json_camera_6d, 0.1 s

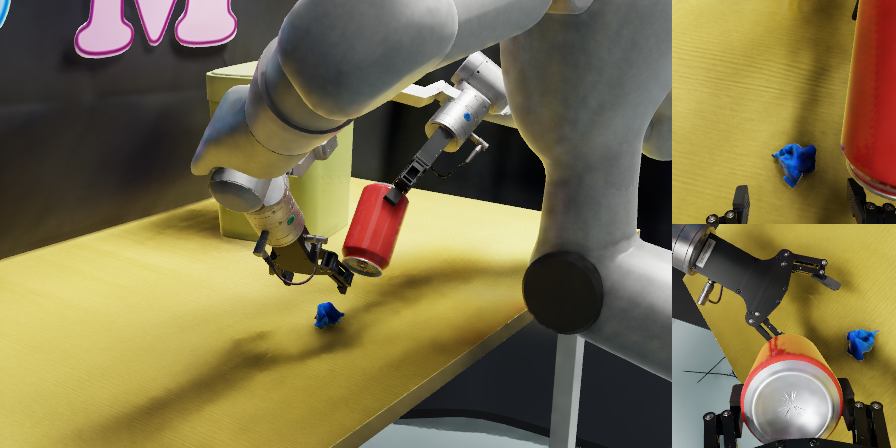R 68 -27 1176, -59 69 -41, -25 33 91, 65. L -28 72 1148, 26 51 82, 93 11 -36, 71. Camera 484, 0 -96 -29
{"right": {"position": [0.068, -0.027, 1.176], "rotation": [-0.768, -0.640, 0.022, -0.250, 0.332, 0.910], "gripper": 0.065}, "left": {"position": [-0.028, 0.072, 1.148], "rotation": [0.279, -0.850, 0.447, 0.925, 0.113, -0.362], "gripper": 0.071}}

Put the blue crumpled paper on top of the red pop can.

{"right": {"position": [0.068, -0.027, 1.176], "rotation": [-0.768, -0.640, 0.022, -0.250, 0.332, 0.910], "gripper": 0.059}, "left": {"position": [-0.025, 0.077, 1.154], "rotation": [0.279, -0.850, 0.447, 0.925, 0.113, -0.362], "gripper": 0.065}}
